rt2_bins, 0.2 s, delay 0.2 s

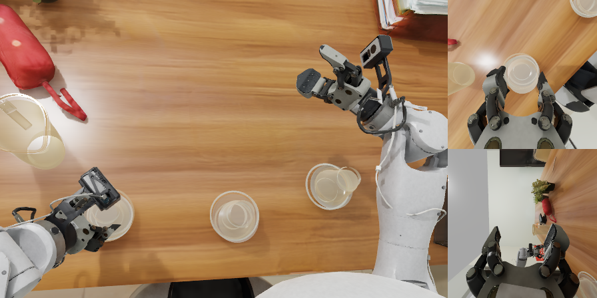R 505 -70 291, 58 81 0, 0 0 -100, 96. L 241 305 103, 41 -44 -80, -74 -67 -1, 60. Camera 149 206 864, 29 -18 -94, -1 -98 18

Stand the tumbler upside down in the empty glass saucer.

0 128 128 128 128 128 128 54 128 128 126 128 128 128 192
